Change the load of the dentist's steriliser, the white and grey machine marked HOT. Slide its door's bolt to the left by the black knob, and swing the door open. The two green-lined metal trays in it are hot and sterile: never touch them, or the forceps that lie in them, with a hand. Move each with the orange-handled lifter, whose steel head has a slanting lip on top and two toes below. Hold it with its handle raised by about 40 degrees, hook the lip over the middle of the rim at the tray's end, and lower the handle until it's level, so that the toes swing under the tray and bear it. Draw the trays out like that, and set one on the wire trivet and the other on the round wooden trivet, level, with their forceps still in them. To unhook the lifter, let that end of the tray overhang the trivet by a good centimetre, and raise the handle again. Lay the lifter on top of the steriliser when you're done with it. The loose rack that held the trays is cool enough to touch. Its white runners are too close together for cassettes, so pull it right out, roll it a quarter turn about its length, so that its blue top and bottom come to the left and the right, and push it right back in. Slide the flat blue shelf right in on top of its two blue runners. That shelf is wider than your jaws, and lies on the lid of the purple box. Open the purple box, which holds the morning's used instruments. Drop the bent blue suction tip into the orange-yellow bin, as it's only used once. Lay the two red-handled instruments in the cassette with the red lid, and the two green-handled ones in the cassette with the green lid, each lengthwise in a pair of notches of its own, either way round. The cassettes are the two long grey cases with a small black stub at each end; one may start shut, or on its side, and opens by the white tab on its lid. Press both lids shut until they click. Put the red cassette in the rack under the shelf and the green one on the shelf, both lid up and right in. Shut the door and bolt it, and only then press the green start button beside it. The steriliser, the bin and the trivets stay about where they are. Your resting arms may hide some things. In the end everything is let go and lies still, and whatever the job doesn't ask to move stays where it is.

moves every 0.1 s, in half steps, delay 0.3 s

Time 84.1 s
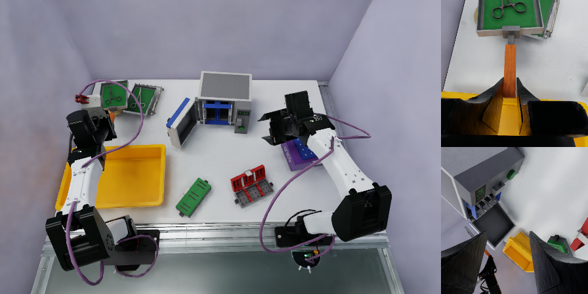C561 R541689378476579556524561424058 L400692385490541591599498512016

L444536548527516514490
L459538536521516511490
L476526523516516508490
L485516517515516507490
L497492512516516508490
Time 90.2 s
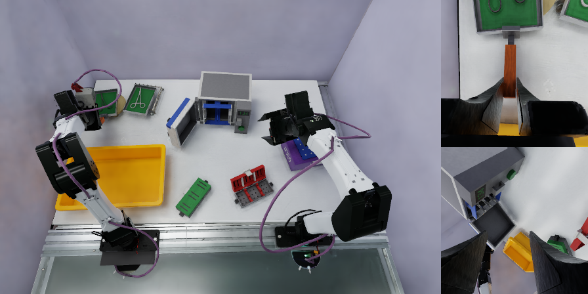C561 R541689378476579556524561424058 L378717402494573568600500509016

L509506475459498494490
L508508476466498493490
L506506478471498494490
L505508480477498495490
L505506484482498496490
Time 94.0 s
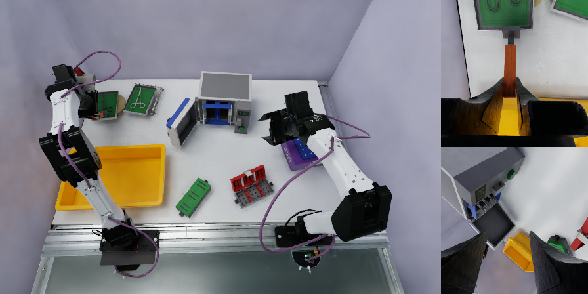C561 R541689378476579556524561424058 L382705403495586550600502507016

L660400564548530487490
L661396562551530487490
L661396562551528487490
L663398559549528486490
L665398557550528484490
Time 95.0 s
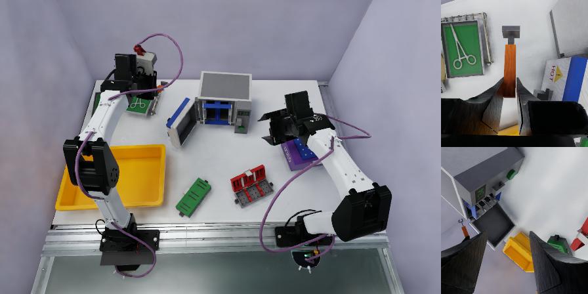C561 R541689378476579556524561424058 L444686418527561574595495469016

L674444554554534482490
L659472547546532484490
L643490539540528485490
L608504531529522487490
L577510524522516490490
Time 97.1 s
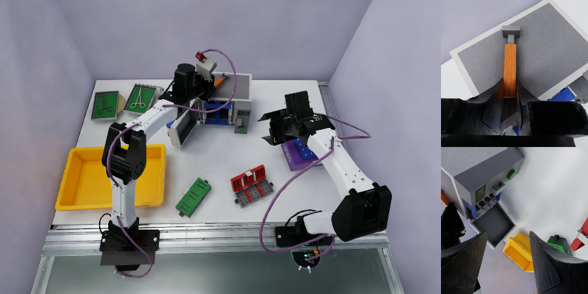C561 R541689378476579556524561424058 L497690429559532574579500438016

L502498501
hold
hold
hold
hold
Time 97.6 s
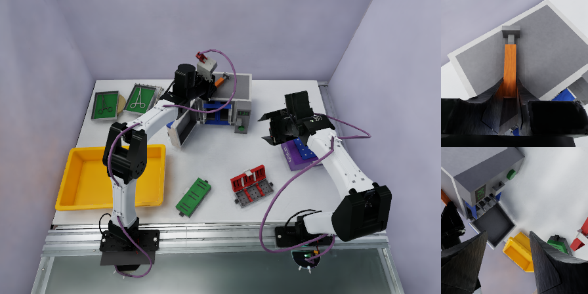C561 R541689378476579556524561424058 L497690429560531574578500437016

hold
hold
L498498499502500501521
L498498499502500501521
L498498499502500501519
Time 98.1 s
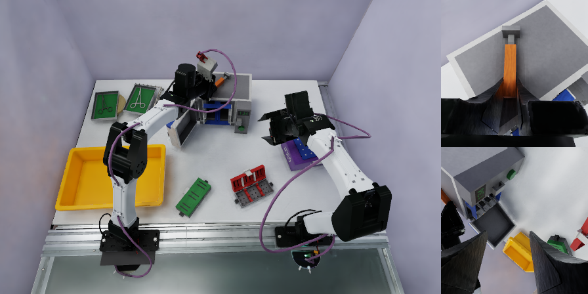C561 R541689378476579556524561424058 L498690429560531574578499437016

hold
hold
hold
hold
R493494519513508501500 L491488488
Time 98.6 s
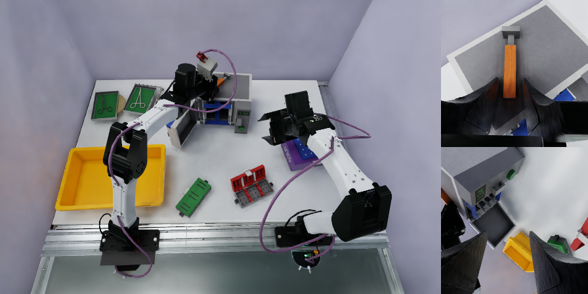C561 R541689378476579556524561424058 L498690429560532573577500437035

R485490540527516502500 L483478475497500501500
R460478565552528507500 L463462449496500502500
R441462584575536511500 L445448421492500505500
R417440588595544521500 L423440384486502510500
R407418593609550530500 L407434362482502514500
R402418578608550534500 L397444344480502518500
R403430565603548535500 L394462333476502520500
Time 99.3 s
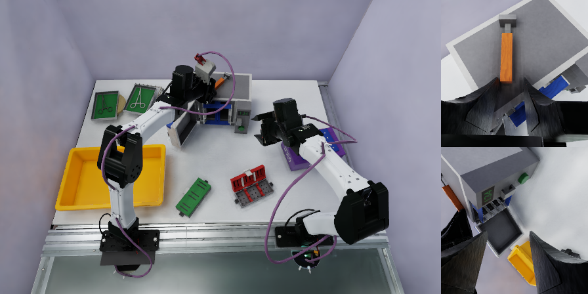C561 R532693384480565573519576438058 L493687420560537571577500436035

R417452547590544533500 L398490324473502521500
R425460534583540530500 L401512318470504522500
R438474525568530523500 L405532316468504520500
R448488519554524515500 L406540314468504520500
R465492526535516508500 L410552315470504519500
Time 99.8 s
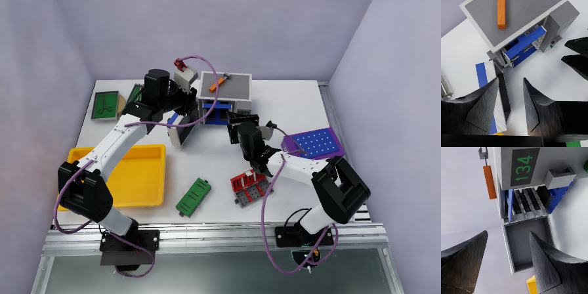C561 R509694393489521597504598480058 L476675390556548567576503435035

R472490534523508505500 L415560315468504518500
R483478539516504505500 L419570320468506518500
R489486540508502503500 L425578324468506518500
R497494536504504500500 L437578348470504514500
R503494533 L447574366474504512500
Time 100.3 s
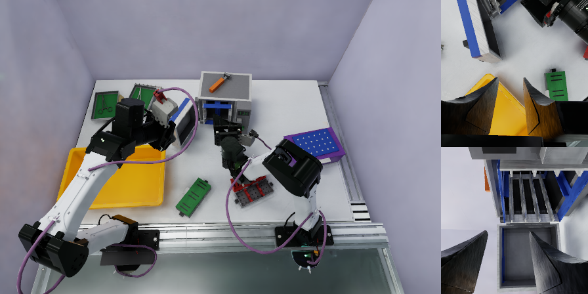C561 R500700397495504600502600496058 L461677360553560561574503433035

R501496522 L464558407479502508500
R497498512 L475546438485500505500
R495500508 L487534464487500502500
R496502507 L493528481488498500500
R496502507 L496522488490498501500
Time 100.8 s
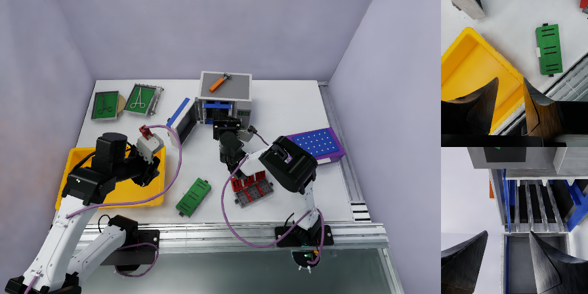C561 R500699402498501600499600499058 L451685335550567555572503431035

R496502507 L498516492491498499500
R494502506 L498516492493498500500
R496502502 L498516492493498500500
L498514492493498500500
L499510494
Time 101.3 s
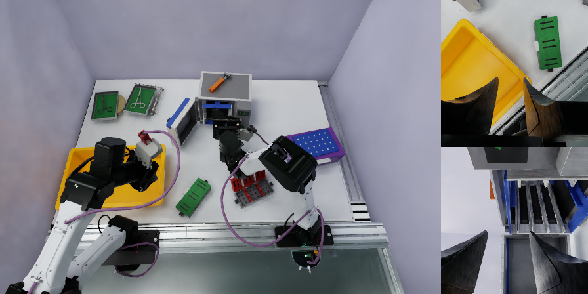C561 R499699403497501600500600499058 L450687333549569553572502431035

L499504497
hold
hold
hold
hold
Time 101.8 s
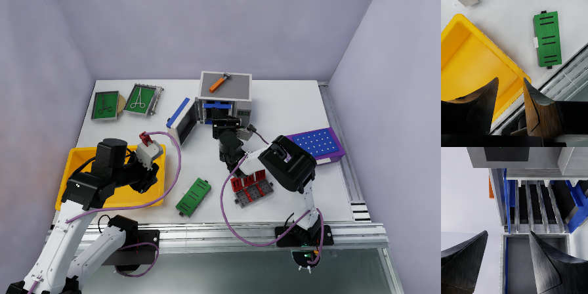C561 R499699403497501600501600499058 L450689332549571552572501431035

R499502506
R497502512500498500500
R496500526500496500500
R497500536500494500500
R499498539
R500500538
R500500531502496501500
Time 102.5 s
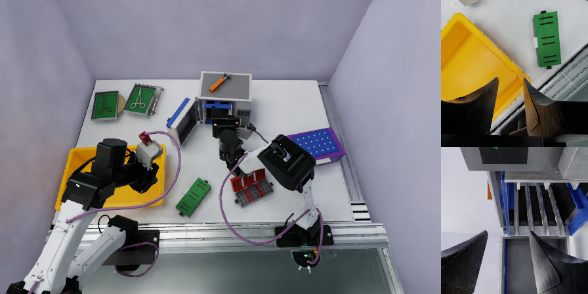C561 R499699405496501600501600499058 L450689332549571552572501431035

R500498523
R499498513
R499494506
R496494502
R497494501
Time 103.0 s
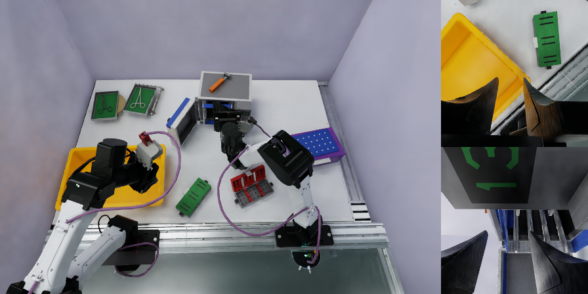C561 R500699412495501600501600499058 L450689332549571552572501431035

R497494501
R499494502
R499496502
hold
hold
hold
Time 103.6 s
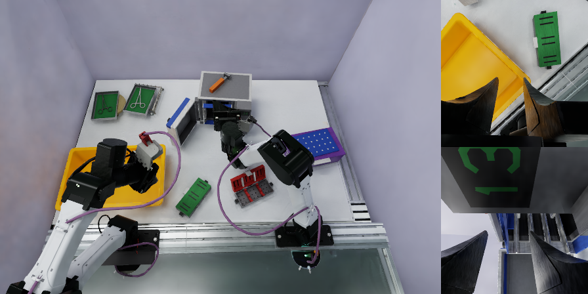C561 R500699412494500600500600500058 L450689332549571552572501431035

R500498500502502501460
R500498500502502501460
R500498500502502501460
R503498499502502501480
R501494498502502501486
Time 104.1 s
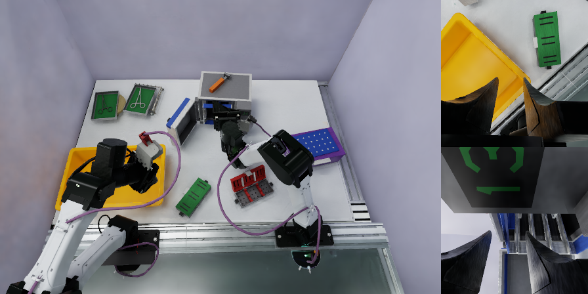C561 R499699412494500600500600500020 L450689332549571552572501431035

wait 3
R503500492
R505498484500504500498
R507498469500508500498
R511498455499510502498
R512496432499512502498
R509496416497510501498
